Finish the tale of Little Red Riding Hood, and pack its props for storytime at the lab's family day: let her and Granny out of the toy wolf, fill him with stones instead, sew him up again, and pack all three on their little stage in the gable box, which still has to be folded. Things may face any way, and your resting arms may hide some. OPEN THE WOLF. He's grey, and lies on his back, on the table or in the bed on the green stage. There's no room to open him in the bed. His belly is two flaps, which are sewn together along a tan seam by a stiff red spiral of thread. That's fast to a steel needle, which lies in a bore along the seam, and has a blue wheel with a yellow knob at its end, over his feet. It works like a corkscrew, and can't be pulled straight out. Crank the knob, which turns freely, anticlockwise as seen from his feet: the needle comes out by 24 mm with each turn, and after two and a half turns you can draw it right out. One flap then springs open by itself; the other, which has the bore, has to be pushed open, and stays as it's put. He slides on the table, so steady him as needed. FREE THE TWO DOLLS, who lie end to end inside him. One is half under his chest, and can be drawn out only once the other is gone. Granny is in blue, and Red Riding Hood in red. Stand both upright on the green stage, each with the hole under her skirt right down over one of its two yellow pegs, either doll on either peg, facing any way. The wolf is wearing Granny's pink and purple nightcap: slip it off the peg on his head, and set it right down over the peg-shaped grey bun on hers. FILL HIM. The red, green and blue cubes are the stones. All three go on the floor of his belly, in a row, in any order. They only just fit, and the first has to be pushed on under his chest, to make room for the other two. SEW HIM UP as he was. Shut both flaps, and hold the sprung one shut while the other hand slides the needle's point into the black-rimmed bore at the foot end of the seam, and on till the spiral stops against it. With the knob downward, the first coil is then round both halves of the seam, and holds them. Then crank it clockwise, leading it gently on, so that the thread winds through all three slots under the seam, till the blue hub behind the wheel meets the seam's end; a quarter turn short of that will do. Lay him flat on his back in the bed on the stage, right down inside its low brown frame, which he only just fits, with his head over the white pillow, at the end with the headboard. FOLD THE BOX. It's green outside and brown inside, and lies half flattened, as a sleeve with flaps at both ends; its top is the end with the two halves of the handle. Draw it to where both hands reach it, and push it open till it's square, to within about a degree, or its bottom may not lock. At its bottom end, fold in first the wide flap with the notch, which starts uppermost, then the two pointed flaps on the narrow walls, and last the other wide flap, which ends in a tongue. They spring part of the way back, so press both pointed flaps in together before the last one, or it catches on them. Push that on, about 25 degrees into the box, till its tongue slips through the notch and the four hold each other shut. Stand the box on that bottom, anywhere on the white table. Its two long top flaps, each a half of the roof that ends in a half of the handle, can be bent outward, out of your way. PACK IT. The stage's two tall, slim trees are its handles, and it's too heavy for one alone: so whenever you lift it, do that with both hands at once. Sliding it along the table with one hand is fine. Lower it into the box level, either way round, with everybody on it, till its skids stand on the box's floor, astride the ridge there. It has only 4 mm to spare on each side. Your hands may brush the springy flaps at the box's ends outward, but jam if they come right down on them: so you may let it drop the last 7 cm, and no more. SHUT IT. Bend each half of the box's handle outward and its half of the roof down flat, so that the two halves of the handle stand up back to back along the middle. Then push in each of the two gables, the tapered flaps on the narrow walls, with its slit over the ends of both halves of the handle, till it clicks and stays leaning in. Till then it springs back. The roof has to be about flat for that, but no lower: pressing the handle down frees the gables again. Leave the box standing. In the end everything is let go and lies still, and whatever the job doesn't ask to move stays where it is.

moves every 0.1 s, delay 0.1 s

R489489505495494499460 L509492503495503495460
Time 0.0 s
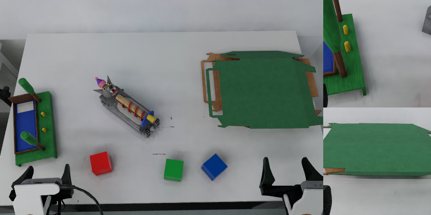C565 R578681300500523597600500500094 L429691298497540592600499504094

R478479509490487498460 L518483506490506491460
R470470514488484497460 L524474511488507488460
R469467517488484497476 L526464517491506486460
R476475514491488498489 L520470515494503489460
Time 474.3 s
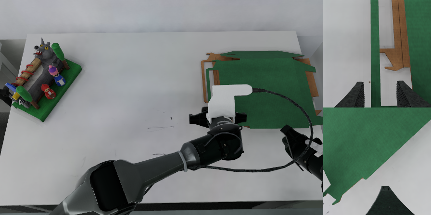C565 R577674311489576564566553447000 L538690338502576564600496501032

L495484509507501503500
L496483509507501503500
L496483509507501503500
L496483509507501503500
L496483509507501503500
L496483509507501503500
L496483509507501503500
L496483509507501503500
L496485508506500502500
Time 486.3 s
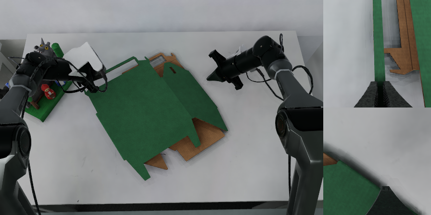C565 R539707374442580513564555447000 L456696372555575537554501416009

R497485498 L504496502500498496492
R499492498 L504496502500498496492
R499493499 L504496502500498497492
R499493499 L504497502500498497492
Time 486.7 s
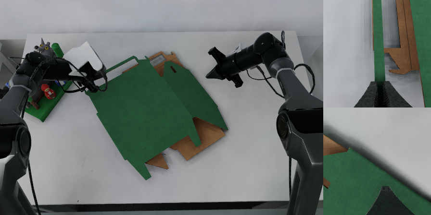C565 R538703374441580513565556448000 L456696372555575537555501416009

R499493499 L504497502500498497492
R499493499 L504497502500498497492
R499493499 L504497502500498497492
R499493499 L504497502500498497492
R500495499 L503497502500498497492
R500497500 L502498501
hold
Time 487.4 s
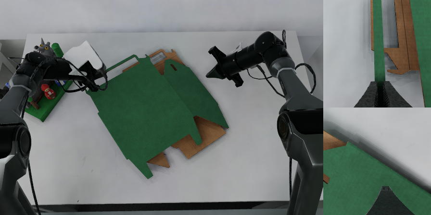C565 R538702374441579513564557449000 L457695373556573538555500417009

hold
hold
hold
R500509502 L500504501
R499517503 L499507502
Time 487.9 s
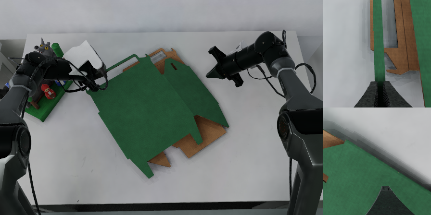C565 R538702374440579513564557449000 L457695373557573538556500417009

R500518503 L499507502
R500522504500501499500 L499507502
R501523504 L499507502
R501523503 L499507502
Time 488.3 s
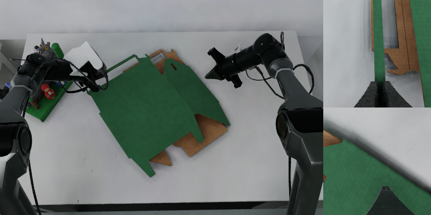C565 R537705374440579513564557448000 L457697373557573538557499418009

R500522502 L498506502
R500517501 L499504501
R499516499 L498504501
R498515498500501499500 L498505501
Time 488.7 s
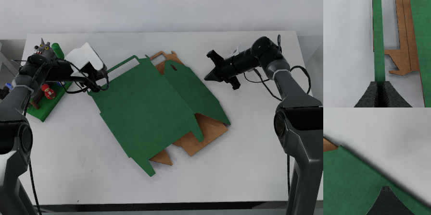C565 R537709375440579513564557448000 L457698374557573538557499418009

R497516498 L498506501
R497517498 L498507501
R498514498 L497507501
R500512498 L497505501
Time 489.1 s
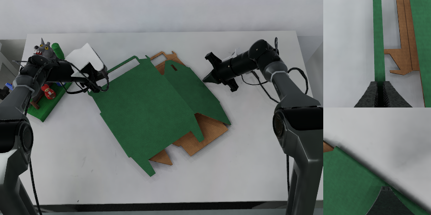C565 R536711375440579514563557448000 L457700374557573538557499418009

R501510498 L497503500
R501509499 L497502500
R501509499 L497502500
R501509499 L497502500
R501509499 L497502500
R501509499 L497502500
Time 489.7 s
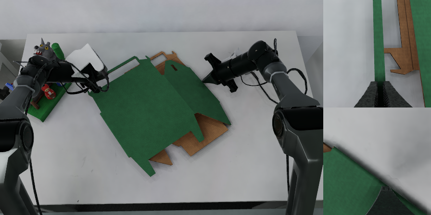C565 R536711375440579514563557448000 L457700374557573538557499418009

R501509499 L498502500
R501509499 L498501500
R501509499
R501509499
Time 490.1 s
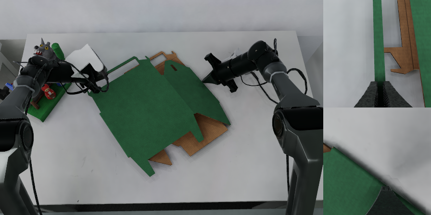C565 R536712375440579514563557448000 L456701374557573538556499417009

R501508499
R500505499
R500502499
R500502499
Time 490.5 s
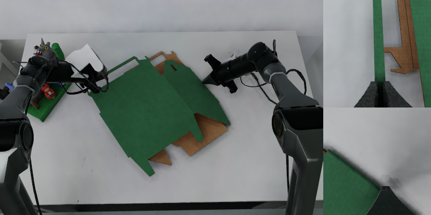C565 R536713375441579514564557448000 L456701374557573538556499417009

R500502498
R500502498
R500502498
R500502498
R500502499
R500502499
R501502499
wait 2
R501502499
L503497503
L506495506
L509489508
L512484509501499500492
L514481509
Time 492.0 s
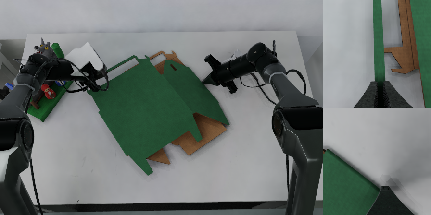C565 R536713375441579514563557448000 L456700376556573538555501417009

L516478510500497498492
L519476510499497497492
L522476510499497496492
L523477510499497496492
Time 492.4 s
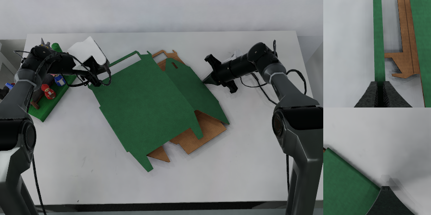C565 R536713375441579515563557448000 L458695378555574538554503416009

L524480510499497496492
L520487507498497496492
L515492504498497496492
L512496502498497497492
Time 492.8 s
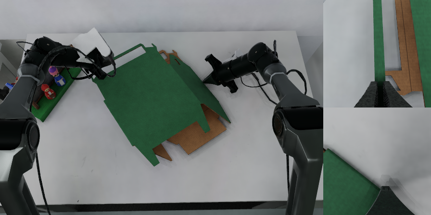C565 R536713375441579515563557447000 L462691380556574538555502416009

L511496502499498497492
L510496502499498498492
L510496503500498498492
L510496503500498498492
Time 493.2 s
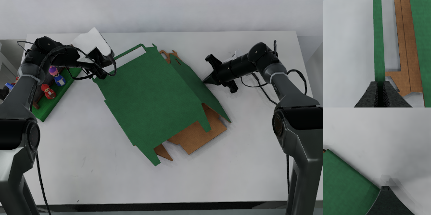C565 R537713375441579515563557447000 L462691380556574538555501416009

L510496503500498498492
L510496503500498498492
L510496503500498497492
L510496503500498498492
L510496502500498498492
L510496503500498498492
L510496503500498498492
L510496503500498498492
L510496503500498498492
L510496502500498498492
L509496502
L506497502
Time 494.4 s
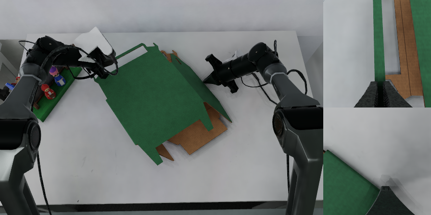C565 R537713375441579515563557447000 L463690380556574538556500417009

L504497502
L504497502
L504497502
L504497502
L504497502
L503498501
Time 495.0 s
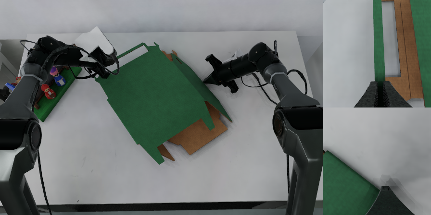C565 R537713375441579515563557447000 L464690380556574538556500417009

L502498501
L502498501
L507493505
L512488509
L515485512501499499492
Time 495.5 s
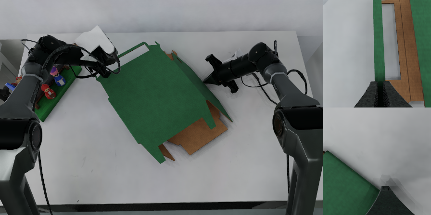C565 R537713375441579515563557447000 L465689381556573538556500417009

L515486512
L515487512
L515488513
L510491509
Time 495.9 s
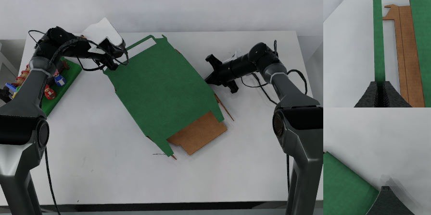C565 R537714375441579515563557447000 L471686385557573538556500417009

L509492508
R499498500 L508493509
R499498500 L509492509
L506493507
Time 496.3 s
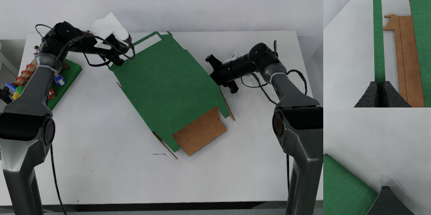C565 R537714375441580515563557447000 L475685387557573537556499417009

L505494506
L505494506
L506494507
L506494507502500501492
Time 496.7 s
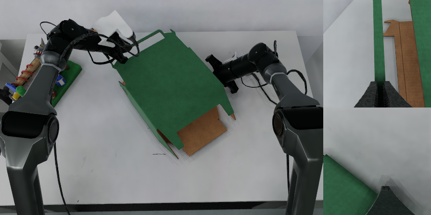C565 R537714375441580515563557447000 L477685389557573537556498417009

L505494507
L502494505
L500494503
L499494503
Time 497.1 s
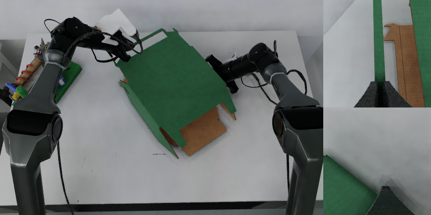C565 R537714375441580515563557447000 L479685390557574536556498417009

L499493503
L499493503
L499493503
L499493503
L499493503
L499494503
L499494503
L499494503
L499494503
L499494503
L499494503
L499494502
L499495502
L499495502
L499495502
L498495502
L498495502
L498495502
L498495502
L498495502
L499495502
L499495502
L499497501
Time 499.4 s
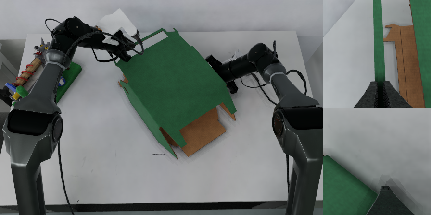C565 R537714375441580514563557447000 L479685390556574537556499417009

L499499500500500500492
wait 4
R508489507 L500495500503500502492
R517478513 L500490501507499505492
R514480512 L500491501507499505492
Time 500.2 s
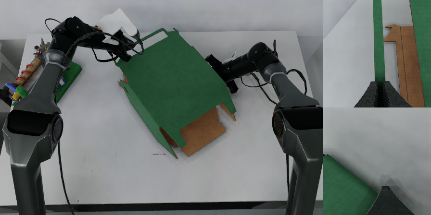C565 R537712375441579514564556447000 L479684390556574538555501417009

R517477515506501497500 L499491500508499506492
R517475519511502495500 L498491500509500507492
R513468522518503492500 L497490500510500508492
R510462526523503490500 L497488500511500508492
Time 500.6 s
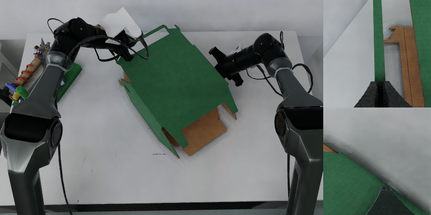C565 R539706378443580516566557450000 L480680390552573544556511418009

R506461525527503488500 L498487499512500508492
R505464522527502487500 L498487499512500509492
R504466519527502487500 L496492501509500507492
R505465518528501486500 L495497502506500505492
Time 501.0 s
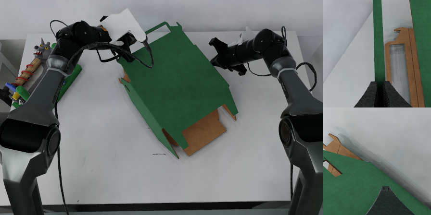C565 R540694382452580535572559464000 L481675389547571552554523419009

R506465516529501486500 L495502503503499503492
R507464515530501485500 L495504504502499503492
R507464511530500485500 L494503504502499503492
R506464509531499485500 L494503504502499503492
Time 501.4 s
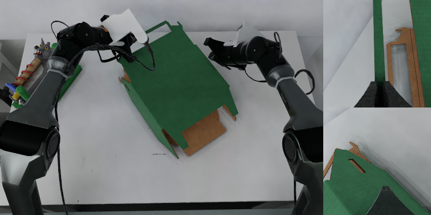C565 R538685381461576552580556479000 L482674388546571553553526419009

R505464505531498485500 L494503504502499503492
R503464502532498485500 L494503504502499502492
R501464498532496486500 L495503504
R500464495533495486500 L495503504502500502492
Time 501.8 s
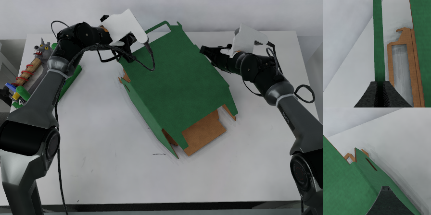C565 R537678377467566567588548496000 L481675388546571553553526420009

R497469488530493486500 L495502503502500502492
R495474483528492487500 L495502503
R496478488524493489500 L495503503
R496473491527493491500 L496503503
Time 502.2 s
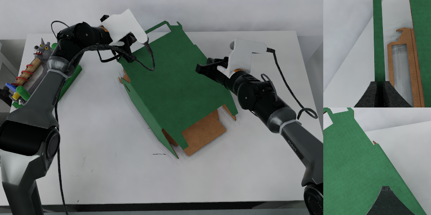C565 R534674367467555576592536514000 L481674389546571554553526420009

R495467492531493493500 L496503503
R491469485531491494500 L496503503
R487473479530489494500 L495503503
R488477482526490495500 L496503503
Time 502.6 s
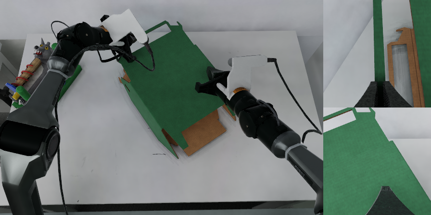C565 R533671358464543583593524528000 L482674389546571554553526419009

R487484481524489495500 L496503503
R487490478522489495500 L496503503
R485494473521488495500 L496503503
R487492481519489497500 L496503503
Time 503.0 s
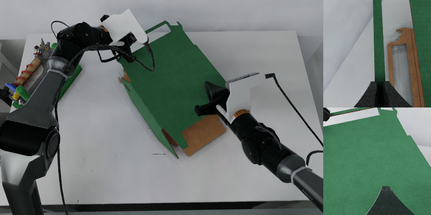C565 R531672346457534584590514540000 L481674389546571554553526420009

R487494481517489497500 L496503502
R487499479516489497500 L497502502
R486504474515488497500 L497501501
R487500481514490499500 L498501501
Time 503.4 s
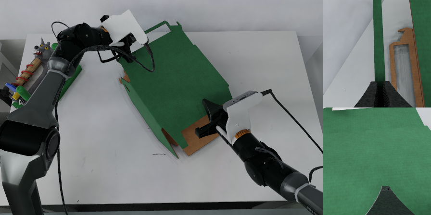C565 R529677336451531581586505550000 L481675389546570554553527420009

R488493491513492500500 L498501501
R488488498512493502500 L498501501
R487494505509495501500 L498501501
R485500510506495500500 L498501501
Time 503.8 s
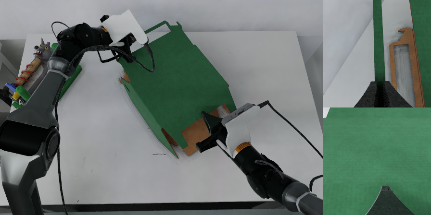C565 R529680331447530580584501555000 L481675389546570554553527420009

R484507513504496499500 L498501501
R484509516504497499500 L498501501
R483509518504496499500 L498501501
R484508519503497500500 L498501501
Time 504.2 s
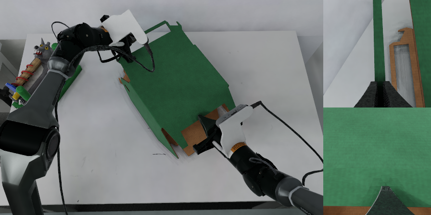C565 R527686331447537577583500556000 L481675389546570554553528420009

R483507521504497501500
R482507522504497501500
R480502525506497502500
R477495528508497503500
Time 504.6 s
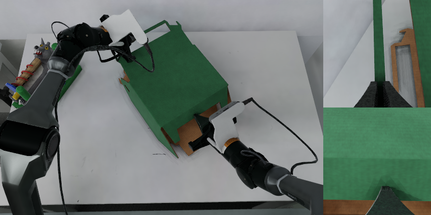C565 R525692334449542575582500557000 L481675389545570555553528420009

R481490523509497504500
R485489517509497504500 L502501498
R488488513509497504500 L502501498
R488486513509498504500 L502501498
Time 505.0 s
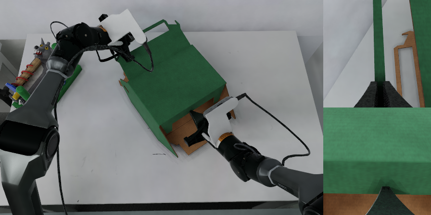C565 R523694338449543574582500557000 L480675390545570556553529420009

R498487501507499503500 L502501498
R508488490505500503500 L502501498
R509490489505500503500 L502501498
R508493485504499502500 L502501498
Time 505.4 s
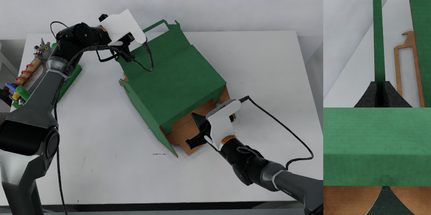C565 R525693334449543575583500556000 L480675390545570556553529420009

R506493485504498502500 L502501498
R504492485504498502500 L501501499
R500492493505498502500
R495493495506497502500
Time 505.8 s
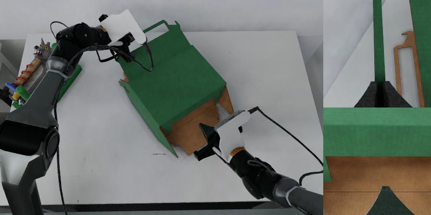C565 R529693327450546574583501556000 L480675390545570555553528420009

R492492496506497502500
R490492495506497502500
R490492497506497502500
R491493499506497502500
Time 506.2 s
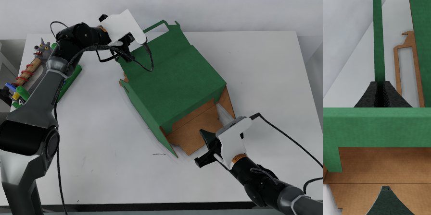C565 R529693322449546573583502556000 L480675390545570555553528420009

R492493500506497502500
R492493500506497502500
R491493500506497501500
R492493503506498501500
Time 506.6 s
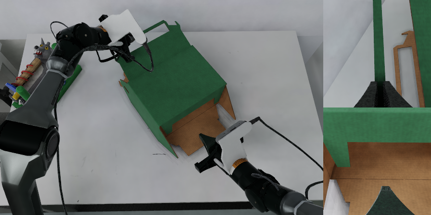C565 R528693319448546572582503558000 L480675389545570555553528420009

R493493506506498501500
R493493508506498501500
R493493508506498501500
R493493509507498501500
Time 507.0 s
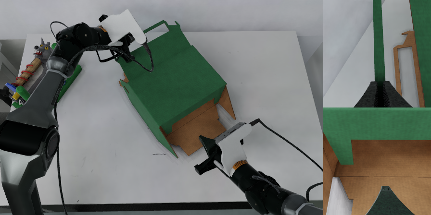C565 R528693318448546572582503558000 L480675389545570555553528420009

R493493509507498502500
R493493509507498502500
R492493509507498502500
R492492510507498502500
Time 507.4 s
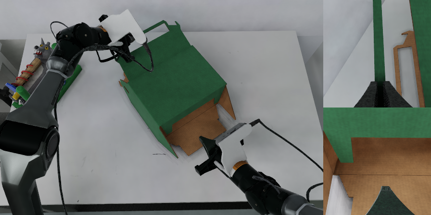C565 R529693318448547571582503558000 L480675389545570555553528420009

R492491510507498502500
R492491510507498502500
R492492510507498502500
R492492510507498502500
R492492510507498502500
R492491510508498502500
R492491510508498502500
R493490509507498502500
R493491509507498502500
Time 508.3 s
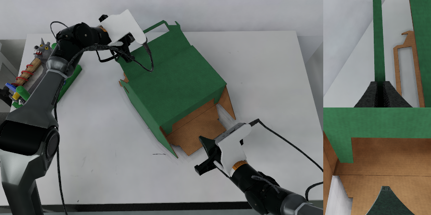C565 R528693318448547571581503558000 L480675389545570555553528420009

R493491509507499502500
R494491509506499502500
R494490509506499502500
R494490509506499503500
R494491509507499502500
R494491509507499502500
R494490509507499502500
R494490509506499503500
R480488503509496503500 L499500500
R466486496512492504500 L499499500
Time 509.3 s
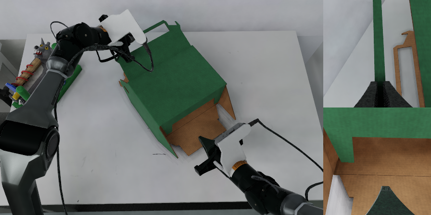C565 R528694318447547571581502559000 L480675389545570555553528420009

R468485498512493504500
R466485498511494504500 L499499499
R461486497509493503500 L498499499
R467486500508495503500 L499499498
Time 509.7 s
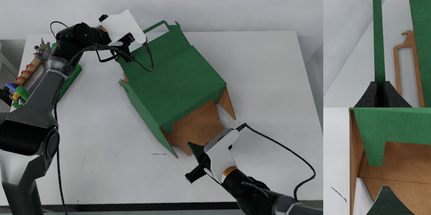C565 R519694313441544568576501566000 L480675389545570555553528420009

R464485499508495503500 L499499498
R460486496507494503500 L499499499
R466487499507495503500 L498499499
R471497502505496501500 L498499499
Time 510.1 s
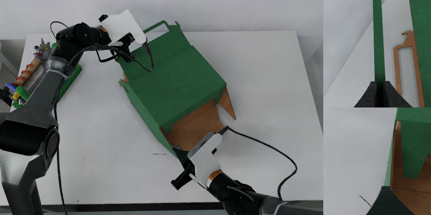C565 R509693309436543564571500571000 L480675389545570555553528420009

R473508504503497499500 L499499498
R476521507500498497500 L499499498
R480529510499499496500 L499499499
R486518510 L499499499
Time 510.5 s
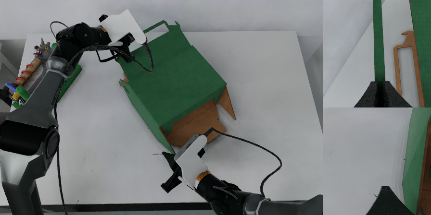C565 R503699309437549560569499573000 L480675389545570555553528420009

R488504509503499501500 L499499498
R489492508505498504500 L499499498
R500491516505501503500 L499499499
R511493523505503502500 L499499499
